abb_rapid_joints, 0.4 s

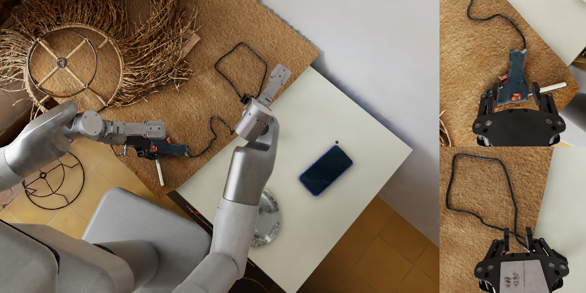R joints 38 11 -20 -69 74 62 -51, 605 -171 74, 49 11 -87, -9 -98 -18, 25. L joints -14 26 35 -113 14 63 -55, 371 26 77, 26 -51 -82, -89 -45 0, 53. Camera 233 -234 1204, 18 9 -98, 44 -90 0
T_ROB_R: MoveAbsJ [38.4,10.9,-20.2,-69.0,74.2,62.3,-50.8], vmax, fine, tool0;
T_ROB_R: g_MoveTo 24.9;
T_ROB_L: MoveAbsJ [-14.5,26.0,34.8,-112.5,13.7,63.4,-55.4], vmax, fine, tool0;
T_ROB_L: g_MoveTo 52.9;

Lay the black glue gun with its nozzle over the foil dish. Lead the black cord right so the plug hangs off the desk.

T_ROB_R: MoveAbsJ [38.4,11.1,-20.7,-69.1,75.3,61.9,-51.1], vmax, fine, tool0;
T_ROB_R: g_MoveTo 23.9;
T_ROB_L: MoveAbsJ [-14.6,26.0,34.8,-112.5,13.7,63.4,-55.5], vmax, fine, tool0;
T_ROB_L: g_MoveTo 52.0;
